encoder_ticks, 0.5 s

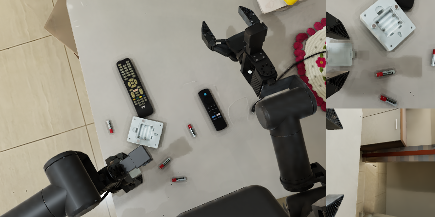R joints 1 -8 -2 -121 -8 41 5, 584 -225 196, 95 14 -27, 14 -99 -1, 108. L joints -40 62 -67 -143 61 76 7, 236 141 40, 9 -28 -96, -95 -31 0, 61. Camera 191 57 1063, 19 -5 -98, -28 -96 0
2055,1962,2029,670,1955,2517,2106,108,1592,2757,1291,426,2746,2917,2127,61

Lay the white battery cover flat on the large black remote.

2055,1962,2029,670,1955,2517,2106,108,1593,2760,1276,433,2722,2904,2113,63
